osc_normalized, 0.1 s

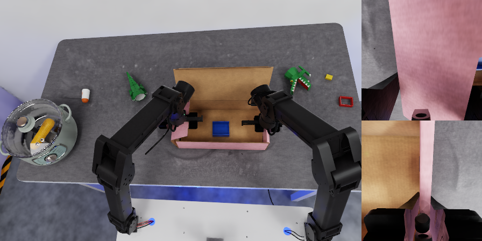R 345 -178 25, 7 -4 -100, -2 -100 4, 8. L 341 131 69, 5 -1 -100, -2 -100 1, 61. Camera -13 2 944, 40 14 -91, 4 -99 -13

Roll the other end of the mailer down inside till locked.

[0.000, 0.000, 0.000, 0.000, 0.000, 0.000, 1.00, 0.000, 0.000, 0.000, 0.000, 0.000, 0.000, -0.37]
